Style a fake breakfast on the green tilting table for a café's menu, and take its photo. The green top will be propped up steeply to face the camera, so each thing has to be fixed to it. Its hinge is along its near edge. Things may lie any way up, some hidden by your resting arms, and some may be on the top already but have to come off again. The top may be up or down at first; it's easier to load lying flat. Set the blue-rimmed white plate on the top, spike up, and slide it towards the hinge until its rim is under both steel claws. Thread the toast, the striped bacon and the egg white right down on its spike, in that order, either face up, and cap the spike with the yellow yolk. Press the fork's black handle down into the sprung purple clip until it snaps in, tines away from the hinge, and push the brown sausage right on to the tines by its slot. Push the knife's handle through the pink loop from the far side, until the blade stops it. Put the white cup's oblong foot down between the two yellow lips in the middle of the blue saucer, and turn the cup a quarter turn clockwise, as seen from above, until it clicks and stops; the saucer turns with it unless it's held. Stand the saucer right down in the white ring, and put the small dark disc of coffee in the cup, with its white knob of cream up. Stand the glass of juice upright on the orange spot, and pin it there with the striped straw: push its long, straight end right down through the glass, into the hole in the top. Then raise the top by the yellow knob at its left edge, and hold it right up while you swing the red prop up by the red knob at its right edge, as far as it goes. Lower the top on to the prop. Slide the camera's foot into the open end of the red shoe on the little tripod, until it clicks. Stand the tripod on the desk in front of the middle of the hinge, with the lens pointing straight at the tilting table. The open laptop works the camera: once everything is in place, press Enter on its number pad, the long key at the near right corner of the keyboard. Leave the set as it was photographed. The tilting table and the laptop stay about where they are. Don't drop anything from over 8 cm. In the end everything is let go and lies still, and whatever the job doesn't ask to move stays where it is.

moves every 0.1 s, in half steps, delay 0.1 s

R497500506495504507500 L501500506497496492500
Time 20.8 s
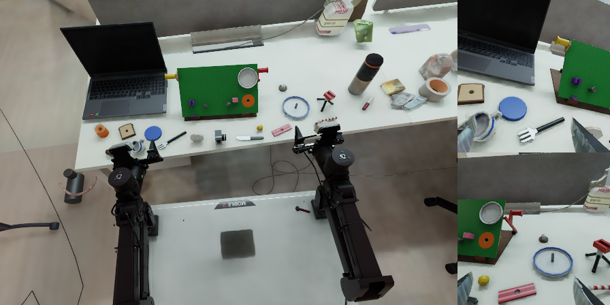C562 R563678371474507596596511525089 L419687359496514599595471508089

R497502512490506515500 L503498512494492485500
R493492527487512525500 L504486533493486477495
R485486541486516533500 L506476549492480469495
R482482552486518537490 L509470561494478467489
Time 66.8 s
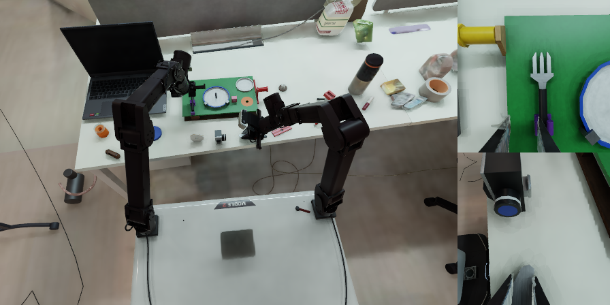C562 R509713382428569506513505599017 L446704424499592540600498505030

R476432566506538515490 L448496446488516501510
R475440576507538513490 L448500446488516501513
R473442579508538515490 L450500446490514501509
R472450583508538515490 L450500446490514501512
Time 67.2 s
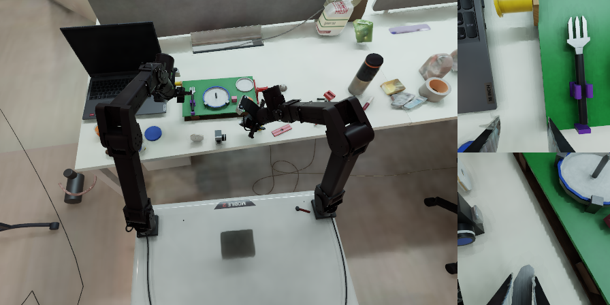C562 R507706395433569527540503592017 L435703415501594534600499498048

R474458582507536513490 L450500446490514501508
R474458582507534513490 L450500446490514501511
R472458581509534513490 L450502446490514501508
R472460581509534513490 L450502446490514501511
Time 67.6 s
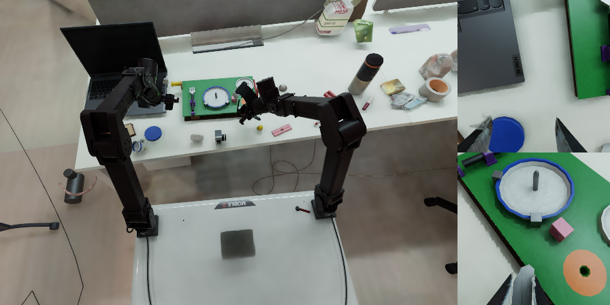C562 R506705410443569545563502578017 L424702406502596529600500491062

R472460583508534515490 L450504446488514499507
R474460584508534515490 L450504444488512499511
R474462582509532513490 L450504444490512499508
R475464576509530511490 L452504444490514499511
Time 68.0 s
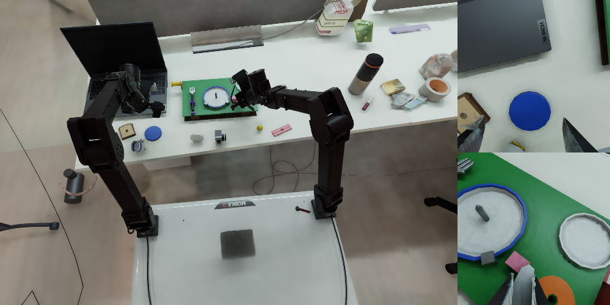C562 R504703426456567559581501559017 L413701396503597524599501485076

R476468570507530511490 L452504446488514499507
R476470554507522513490 L452504444488514499508
R477472540507514513490 L452506442488514499505
R478472534507510511490 L454508444488514499500
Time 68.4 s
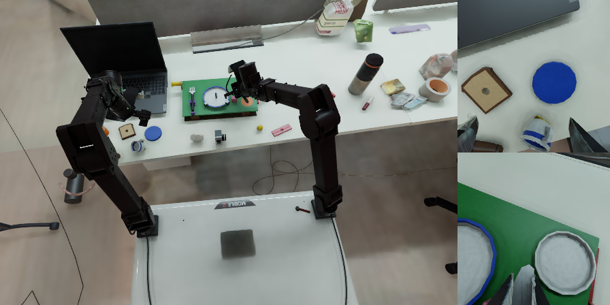C562 R503702437468567567591501542017 L402701387503598519598501479087

R478470532507508511490 L454508444488514499500
R476472531507508511490 L460510449490514497500
R476474531507508511490 L465510452490514497500
R476476529507508511490 L478512463492512497500
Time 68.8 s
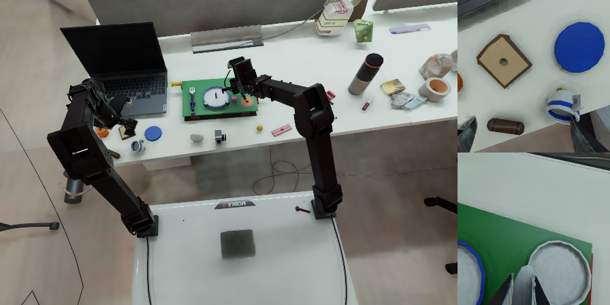C562 R503702442475566570594500533017 L391702379503599513596501473088

R476476529507510511490 L487510472493510495500
R478476532507510511490 L491510477495508495500
R478478532507510511490 L490510479495506495500
R478482530507510511490 L492512479495506495500
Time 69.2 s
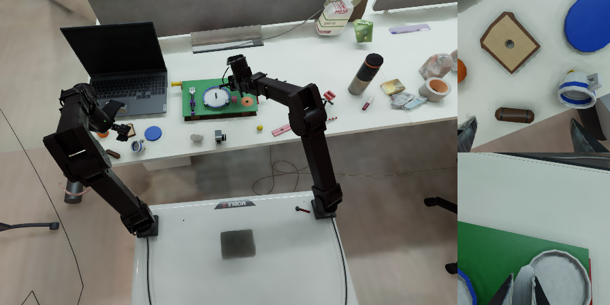C562 R502703447482566573597500524017 L387703375503599511595501469088

R478482530507510511490 L492512479495506495500
R477484527507510511490 L493516477493506495500
R479486528507510511490 L493516477492506497500
R479490524507510511490 L493520477492506497500
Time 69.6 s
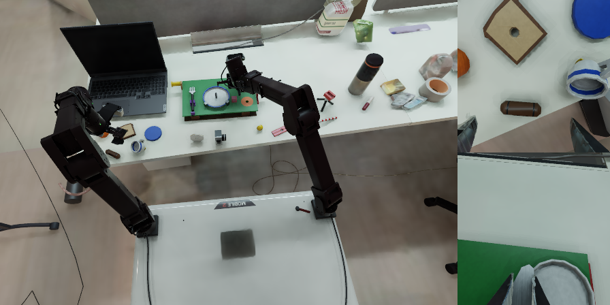C562 R502705451490566575599499513017 L384704373503599510594500466088

R479492524507510511490 L490520479492506497500
R479494522509508511490 L490522481492506497500
R478494518509506511490 L490524481492506497500
R478494518509506511490 L492526481492506497500
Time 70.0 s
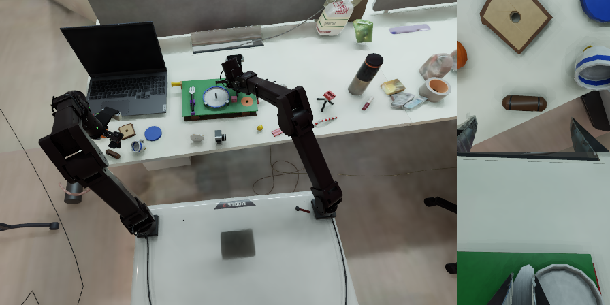C562 R502710454497565576600499505017 L381706370503600507593499464088

R478494518509506513490 L494526481492506497500
R479490512507502511490 L499520488494504497500
R479488510505496513490 L501520490494504497500
R477488509503492512490 L501522490495504495500
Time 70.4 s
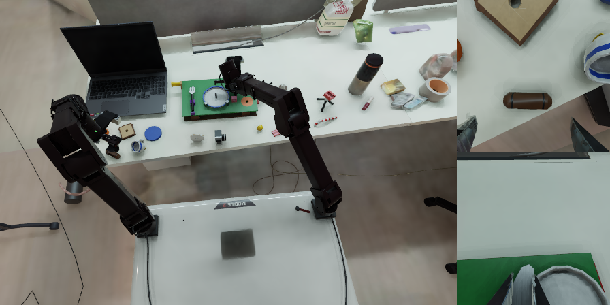C562 R502710455502563577600499499017 L380709369503600505592499462088

R477488507503492512490 L501522488495502495500
R477488507503492512490 L503522488494502497500
R477488507503492512490 L503524490494504497500
R477488507503492512490 L503524490494504497500
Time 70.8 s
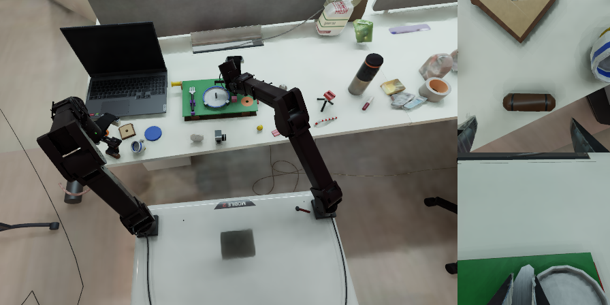C562 R502710455502563577600499498017 L379712368503600504592499460088

R477490507503492510490 L505518491496502496500
R477488507503492510490 L507512493
R477488507503492510490 L507510493
R485490504503494506490 L509510493496502496500
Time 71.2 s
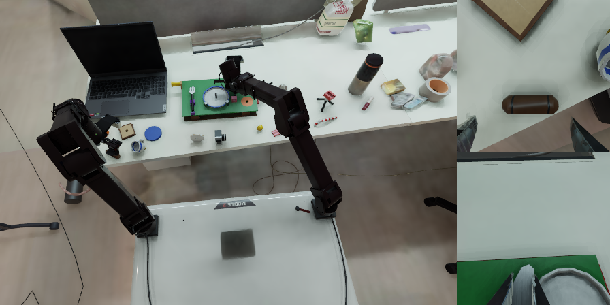C562 R500710455497564577600503502017 L378713367503600504592499460088

R496490504 L509510493496502496500
R500490502 L509508493496502496500
R500492502 L507506495
R500492500 L506504497
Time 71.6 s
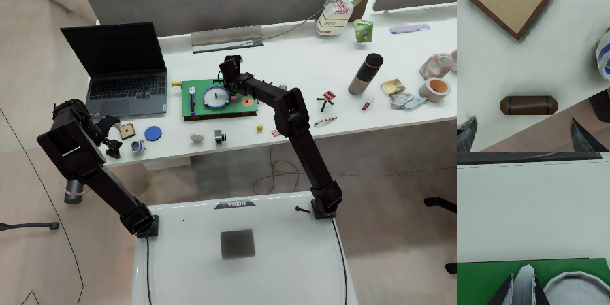C562 R499710456495563578600504502017 L379714367503600502591498459088

R500492500 L504502498
R500494502
R502494502
R502494502
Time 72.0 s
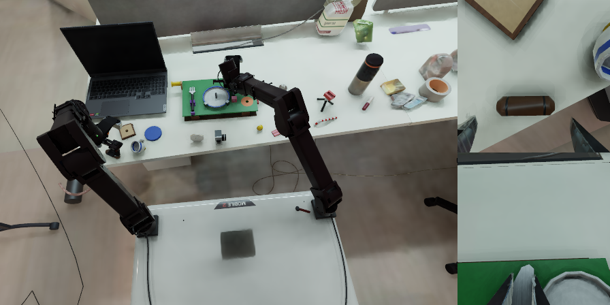C562 R499709456496563578600504503017 L379714367504600502591497459088

R502494500
R500496500
hold
hold
hold
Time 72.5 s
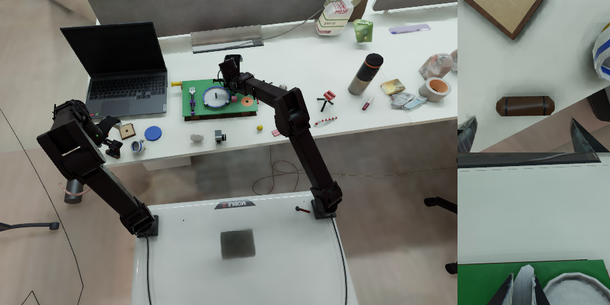C562 R499709456496562578600504502017 L379714367504600502591497459088

R500502498
R501502494502500500490
R501502492
R499498494
R498494496
R499496494
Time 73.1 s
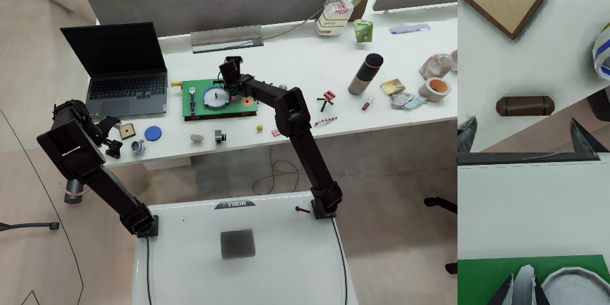C562 R500709454496562578600504502017 L379714367504600502591497459088

R499498492
R499498492
R499498492
R499498492
